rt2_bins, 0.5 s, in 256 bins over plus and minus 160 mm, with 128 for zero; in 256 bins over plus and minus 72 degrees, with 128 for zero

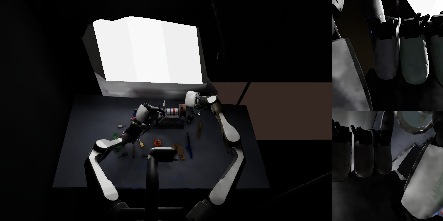R 654 -228 80, 15 -23 -96, -55 -83 12, 61, tips 28 116 71, 31 32 78, 19 75 5, 35 73 -7, 50 72 -24. L 518 2 159, -13 -98 12, 64 1 77, 21, tips 39 -102 66, 37 -55 68, 19 -76 8, 34 -74 -5, 46 -74 -24. Camera -130 -3 1137, 57 -1 -82, 0 -100 2

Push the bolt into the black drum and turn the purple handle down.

0 128 128 128 128 128 128 75 128 128 128 128 128 128 128 128 128 128 128 128 128 128 128 121 125 122 128 128 128 180 128 128 128 128 128 128 128 128 128 128 128 128 128 128 128
